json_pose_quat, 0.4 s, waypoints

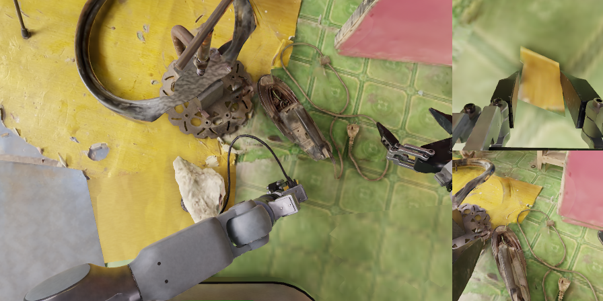R 415 -336 374, 77 21 -60, 26 -97 0, 101. L 274 -218 10, 23 -52 -82, -91 -41 0, 38. Camera 298 3 909, 10 -3 -99, 0 -100 3
{"right": {"position": [0.415, -0.336, 0.374], "rotation": [0.060, -0.887, -0.115, -0.444], "gripper": 0.101}, "left": {"position": [0.274, -0.218, 0.010], "rotation": [0.162, 0.801, -0.519, 0.249], "gripper": 0.038}}

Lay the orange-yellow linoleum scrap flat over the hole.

{"left": {"position": [0.277, -0.223, 0.035], "rotation": [0.166, 0.800, -0.517, 0.255], "gripper": 0.029}}
